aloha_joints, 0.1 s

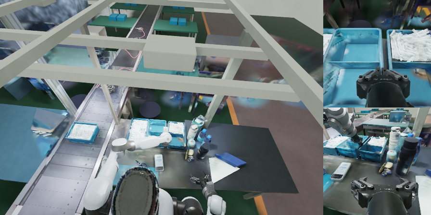R joints -121 74 70 136 19 -32 -37, 298 -334 163, 78 21 -59, 26 -96 0, 102. L joints 3 -82 58 -67 -117 13 -67, 644 -62 68, 59 3 -81, 5 -100 0, 4. Camera -64 -66 1298, 65 5 -76, 10 -99 3
[0.051, -1.429, 1.004, -1.177, -2.045, 0.229, -1.177, 0.04, -2.113, 1.284, 1.224, 2.366, 0.333, -0.561, -0.640, 1.00]

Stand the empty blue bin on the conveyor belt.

[0.047, -1.429, 1.003, -1.183, -2.049, 0.230, -1.183, 0.00, -2.113, 1.284, 1.224, 2.366, 0.333, -0.561, -0.640, 1.00]
